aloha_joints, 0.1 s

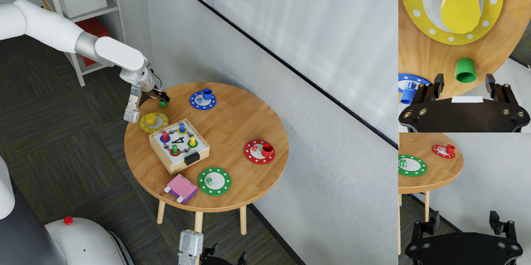R joints -19 67 -10 -89 32 -15 11, 453 -399 118, 85 35 -39, 50 -78 38, 70. L joints -73 28 98 -66 38 -2 -67, 570 233 66, 39 28 -88, -59 81 0, 57. Camera 223 -614 911, 35 56 -75, 86 -51 2
[-1.278, 0.483, 1.718, -1.156, 0.665, -0.038, -1.164, 0.82, -0.330, 1.161, -0.171, -1.561, 0.567, -0.265, 0.192, 1.00]

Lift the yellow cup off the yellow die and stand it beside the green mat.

[-1.345, 0.560, 1.818, -1.315, 0.660, -0.079, -1.094, 0.83, -0.330, 1.161, -0.171, -1.561, 0.567, -0.265, 0.192, 1.00]
